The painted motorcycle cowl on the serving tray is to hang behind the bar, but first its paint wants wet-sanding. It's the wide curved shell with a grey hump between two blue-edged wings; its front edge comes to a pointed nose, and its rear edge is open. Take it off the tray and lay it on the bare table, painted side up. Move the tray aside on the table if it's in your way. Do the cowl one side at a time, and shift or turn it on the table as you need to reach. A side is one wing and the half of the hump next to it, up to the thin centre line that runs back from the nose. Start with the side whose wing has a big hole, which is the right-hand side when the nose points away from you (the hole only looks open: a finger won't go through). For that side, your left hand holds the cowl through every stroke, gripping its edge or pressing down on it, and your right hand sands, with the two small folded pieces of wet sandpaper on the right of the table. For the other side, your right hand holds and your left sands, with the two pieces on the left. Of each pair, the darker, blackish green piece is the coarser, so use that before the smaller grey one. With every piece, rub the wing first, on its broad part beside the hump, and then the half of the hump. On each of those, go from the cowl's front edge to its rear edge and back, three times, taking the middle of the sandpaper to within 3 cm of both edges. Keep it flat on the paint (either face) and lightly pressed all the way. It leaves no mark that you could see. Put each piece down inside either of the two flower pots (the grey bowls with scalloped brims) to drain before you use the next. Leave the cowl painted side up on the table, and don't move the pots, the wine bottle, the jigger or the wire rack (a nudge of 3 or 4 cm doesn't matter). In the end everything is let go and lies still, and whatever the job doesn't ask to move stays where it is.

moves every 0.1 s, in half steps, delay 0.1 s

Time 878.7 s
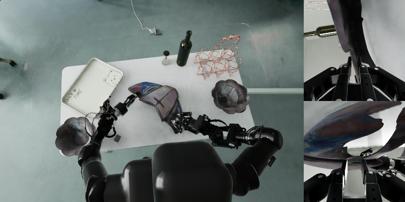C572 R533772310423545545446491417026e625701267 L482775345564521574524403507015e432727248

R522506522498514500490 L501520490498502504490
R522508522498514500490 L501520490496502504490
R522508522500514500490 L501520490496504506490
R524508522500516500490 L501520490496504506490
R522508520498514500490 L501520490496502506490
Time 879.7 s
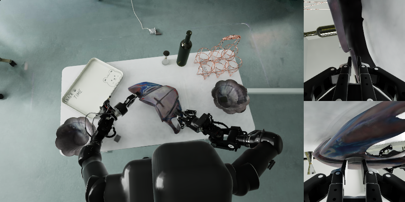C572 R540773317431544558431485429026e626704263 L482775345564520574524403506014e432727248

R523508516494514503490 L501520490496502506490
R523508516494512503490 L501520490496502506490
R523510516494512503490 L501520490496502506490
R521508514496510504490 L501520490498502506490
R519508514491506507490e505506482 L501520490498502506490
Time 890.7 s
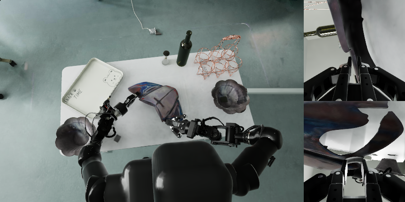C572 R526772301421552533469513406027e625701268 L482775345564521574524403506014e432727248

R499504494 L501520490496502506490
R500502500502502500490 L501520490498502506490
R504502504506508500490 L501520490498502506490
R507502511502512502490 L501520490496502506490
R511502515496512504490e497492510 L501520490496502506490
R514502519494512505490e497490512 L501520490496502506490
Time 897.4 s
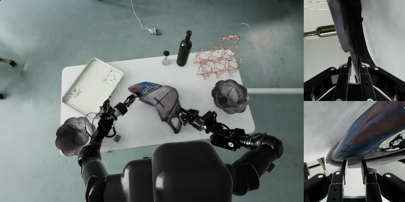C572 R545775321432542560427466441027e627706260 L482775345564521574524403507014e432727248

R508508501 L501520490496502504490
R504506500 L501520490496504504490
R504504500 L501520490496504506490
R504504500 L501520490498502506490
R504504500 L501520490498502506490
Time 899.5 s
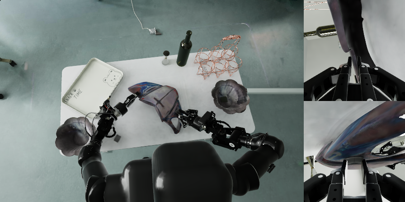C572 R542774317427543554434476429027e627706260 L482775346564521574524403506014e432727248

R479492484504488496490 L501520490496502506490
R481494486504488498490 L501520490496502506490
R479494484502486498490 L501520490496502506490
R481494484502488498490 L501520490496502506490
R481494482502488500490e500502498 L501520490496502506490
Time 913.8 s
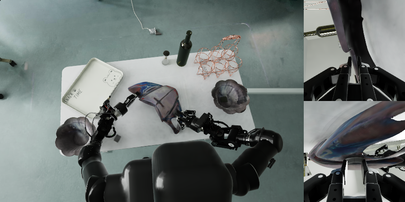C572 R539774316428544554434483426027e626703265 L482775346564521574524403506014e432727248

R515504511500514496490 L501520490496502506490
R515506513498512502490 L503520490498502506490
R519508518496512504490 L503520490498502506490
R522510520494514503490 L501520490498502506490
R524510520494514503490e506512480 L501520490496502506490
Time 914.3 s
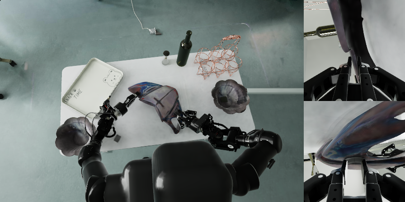C572 R541774317433544559428482433027e626704264 L482775346564521574524403506014e432727248

R525510516494512503490e508512477 L503520490496502506490
R500500500500500500490 L503520490496502506490
R500500500500500500490 L501520490498502506490
R496498500 L501520490498502506490
L503520490496502506490
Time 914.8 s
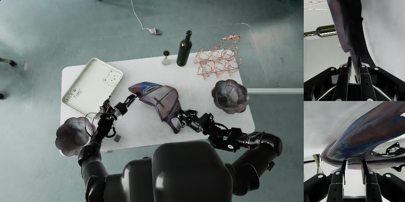C572 R542774318434544561427479435027e626705262 L482775346564521574524403506014e432727248

L503520490496502506490
L501520490496502506490
R500500502500498500490e500498504 L501520490496502504490
R500502498500494502490e499492510 L503520490496502504490
R502502498500492502490e499490512 L503520490496502506490
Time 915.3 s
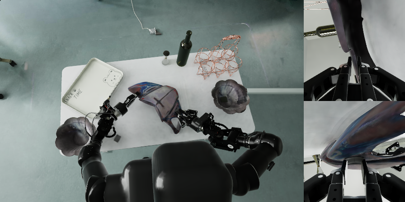C572 R542774318433544560427478435027e626705262 L482775346564521574524403506014e432727248

R502502498500494500490e500494506 L501520490496504506490
L501520490498504506490
L501520490498502506490
L503520490496502506490
L503520490496502506490
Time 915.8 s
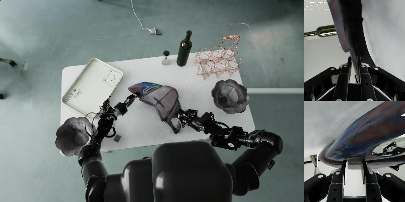C572 R542774318431543558430478433027e626704263 L482775346564521574524403506014e432727249

L501520490496502506490
L501520490496502506490
L503520490496502506490
L503520490496502506490
L501520490496502506490
L501520490498502506490
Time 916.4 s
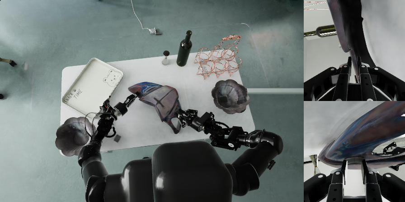C572 R542774318431543558430478433027e626704263 L482775346564521574524403506014e432727248

L503520490498502506490
L503520490496502506490
L501520490496502506490
L501520490496502506490
R506502502502506496490 L503520490496502506490
R510502505505510492490 L503520490496502506490
R513504509500512498490 L501520490498502504490
R513506511494510505490 L501520490498504504490
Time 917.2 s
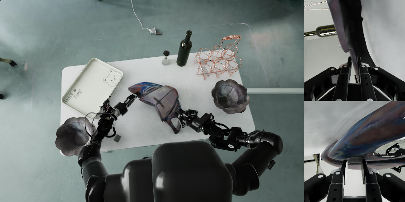C572 R543775318434544561427480435027e626704263 L482775346564521574524403506014e432727248

R513506511494510505490 L503520490496504506490
R517508513491508509490e505510482 L501520490495502508490
R519508516487506515490e508510479 L501520490496502506490
R519508512489506513490 L503520490496502506490
R517510509496504504490 L503520490496502506490
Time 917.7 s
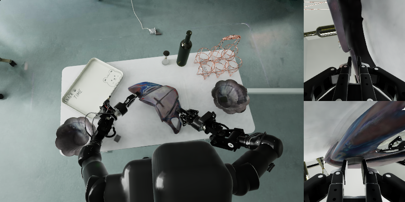C572 R544775320432542560427467440027e627706260 L482775346564521574524403506014e432727248

R513512507 L501520490496502506490
R511510507 L501520490496502506490
R511510507498504496490 L503520490496502506490
R511510507498504496490 L503520490496502506490
R511510507 L501520490496502506490
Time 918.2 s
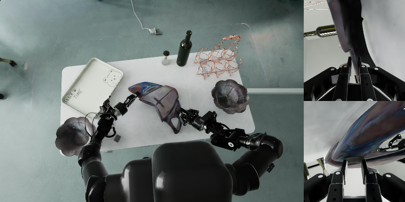C572 R544775320431541559428465440027e627706260 L482775346564521574524403506014e432727248

R511510507 L501520490498502504490
R511510507 L503520490498502504490
R511510507 L503520490496504506490
R511510507 L501520490496504506490
R511510507 L501520490496504506490
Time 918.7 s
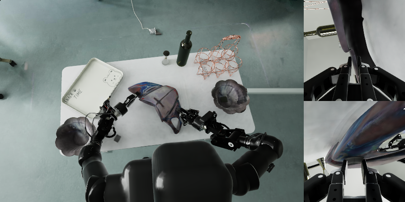C572 R544775320431541559428465440027e627706260 L482775346564520574523403506014e433727248

R511510507 L501520490496502506490
R511510507 L503520490497502508490
R511510507 L503520490498502506490
R511510507 L501520490496502506490
R511510507 L501520490496502506490
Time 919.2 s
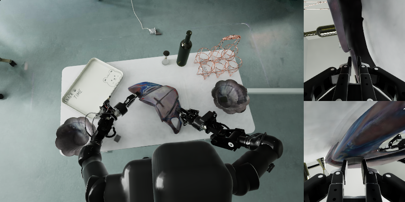C572 R544775320431541559428465440027e627706260 L482775346564520574524403506014e432727248

R514504505 L503520490496502506490
R516498505 L503520490496502506490
R524480506 L501520490496502506490
R523460508 L501520490496502506490
R520454528500504506490 L503520490498504506490
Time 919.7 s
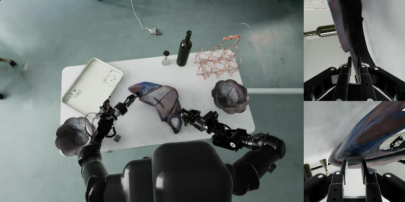C572 R547774319432544559427465442027e628704260 L482775346564521574524403506014e432727248

R517458542495506512490 L503520490498504506490
R509472563493506517490 L501520490496502506490
R504486579488508521490 L501520490496502506490
R499492562493506515490 L503520490496502506490
R493492560493506517490 L503520490496502506490
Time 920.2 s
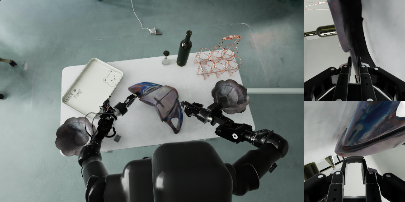C572 R550769331430541558429451449027e628702262 L482775346564521574524403506014e432727249

R492496570488508521490 L501520490496502506490
R494494570490506519490 L501520490496502506490
R484502553493504515490 L503520490496502506490
R480508543495506512490 L503520490498502506490
R477508534497504510490 L501520490498502506490
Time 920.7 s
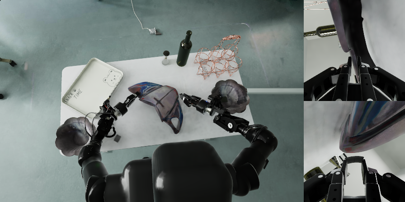C572 R548772343427537557435436459027e622707267 L482775346564521574524403506014e432727248

R482506529497502510490 L503520490496502506490
R484504519500502506490 L503520490496502506490
R485504509 L501520490496502506490
R488502505 L501520490496504506490
R492506503 L501520490496504506490
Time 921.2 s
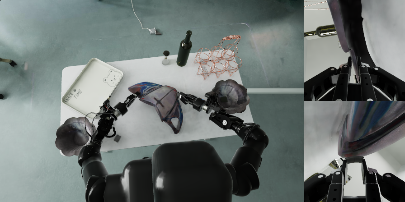C572 R544775347425535556438432461027e616711269 L482775346564521574524403506014e432727248

R496502506 L501520490498502506490
R496500506 L501520490498502506490
R496500506e495512494 L503520490498502506490
R494500505e495514494 L503520490496502506490
R494502503 L501520490496502506490
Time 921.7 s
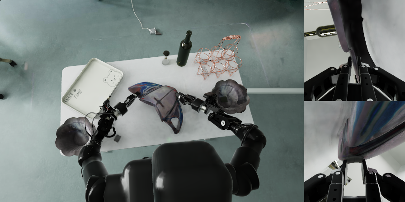C572 R543776347425535557438432460027e615713269 L482775346564521574524403506014e432727248

R494502501 L501520490496502506490
R494500500 L503520490498502506490
R494500500 L501520490498502506490
R494500500 L501520490496502506490
R496500500 L503520490496502506490
R496500500 L503520490496502506490
R494500500 L501520490496502506490
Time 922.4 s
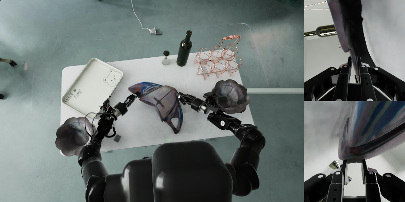C572 R543776347426535557438432461027e614714268 L482775346564521574524403506014e432727248

R494500500 L501520490496502506490
R496500500 L503520490496502506490
R496500500 L503520490498502506490
R494500500 L501520490498504506490
R494500500 L501520490496504506490
R496500500 L501520490496502506490
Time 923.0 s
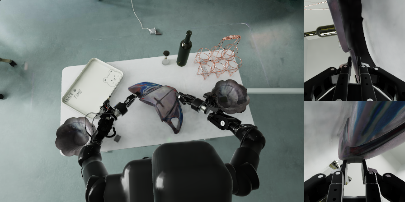C572 R543776347426535557438432461027e614714268 L482775346564521574524403506014e432727248

R496500500 L503520490496502506490
R492494495502496504490 L503520490496502506490
R489488493501492506490 L501520490496502506490
R485486493506492499490 L501520490496502506490
R483484493513494489490 L503520490496502506490
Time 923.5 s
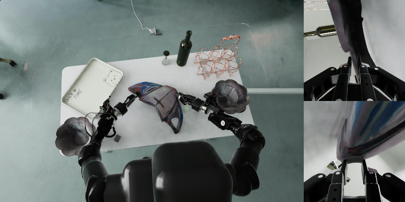C572 R543776346424534556440432459027e615714268 L482775346564521574524403506014e432727248

R479480490517494487490 L503520490496502506490
R477480488519494488490 L501520490498502504490
R477480488517494487490 L501520490498502504490
R477482488515492487490 L503520490496502506490
R475484486513490489490 L503520490495504508490
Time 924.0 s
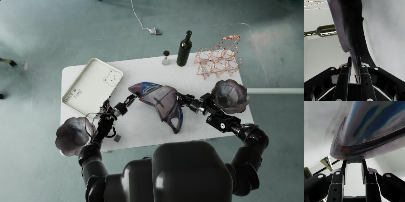C572 R540773344427536557433447448027e617711269 L482775346564520574523403506014e433727248

R477484488509492491490 L503520490496504506490
R477486486509492491490 L503520490496504506490
R475486486509490493490 L503520490498502506490
R477486488507490493490 L503520490498502506490
R477488488507492493490 L503520490496502506490
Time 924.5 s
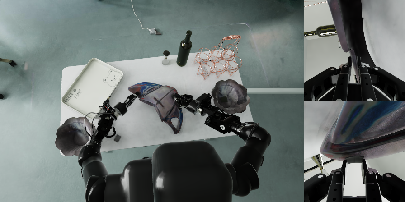C572 R536771342427539556432458440027e618709270 L482775346564521574524403506014e432727249

R477488486506492495490 L503520490496502506490
R479488484506490497490 L503520490496502506490
R477490484506490495490 L503520490498502506490
R479490486506492495490 L503520490498502506490
R477490484506490497490 L503520490496504506490
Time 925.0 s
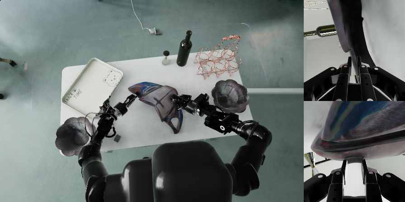C572 R533769339426541553433466434027e618707271 L482775346564521574524403506014e432727248

R479490486506490497490 L503520490496504506490
R479490486504492498490 L503520490496502506490
R479490484502492498490 L503520490498502506490
R481492486504492498490 L503520490498502506490
R481492486504492500490 L503520490496502506490
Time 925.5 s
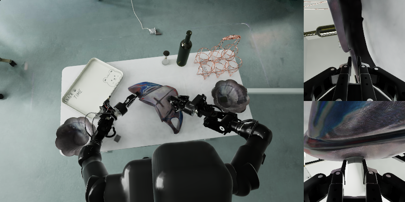C572 R529768336424542550437471428027e618706272 L482775346564521574524403506014e432727248

R479492486502492500490 L503520490496502506490
R477490482502490500490 L503520490496502506490
R475490482504490500490 L503520490496504506490
R479492482504490500490 L503520490498504506490
R479492484504490498490 L503520490498502506490
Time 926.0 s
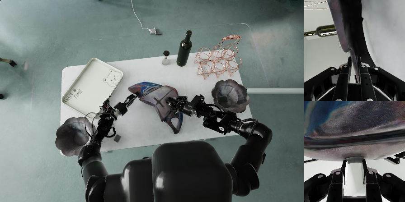C572 R526767334422542546441474424027e617705273 L482775346564521574524403506014e432727248

R477492482506490499490 L503520490496502506490
R477492482506490499490 L503520490496502506490
R477492482504492498490 L503520490496502506490
R477492482504492498490 L503520490496502506490
R479494482504490498490 L503520490496502506490
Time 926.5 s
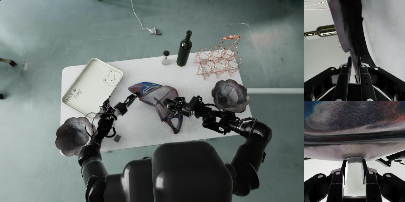C572 R523766331420542543445480419027e617704274 L482775346564521574524403506014e432727249

R479494482504490498490 L503520490496502506490
R478494480504490498490 L503520490496502506490
R478494480502490498490 L503520490496504506490
R479494482502490496490 L503520490498504506490
R480494480504490496490 L503520490498502506490
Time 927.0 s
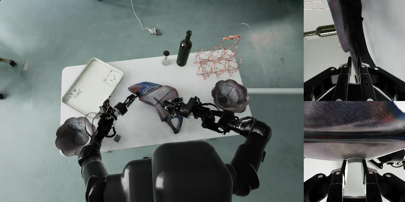C572 R520765327419543539450484415027e616703275 L482775346564521574524403506014e432727248

R480494480504490494490 L503520490496502506490
R481494482504490494490 L503520490496502506490
R482494480504490494490 L503520490496502506490
R483496483507492493490 L503520490496502506490
R481496482507490491490 L503520490496502506490
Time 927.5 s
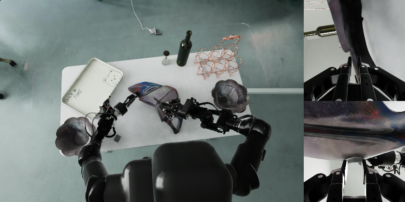C572 R516764324419547535456491411027e616702277 L482775346564521574524403506014e432727248

R482496480505490490490 L503520490496504506490
R482496480503492492490 L503520490496504506490
R487496487502494494490 L503520490498502506490
R487498489507494493490 L503520490498502506490
R487500489511496487490 L503520490496502506490
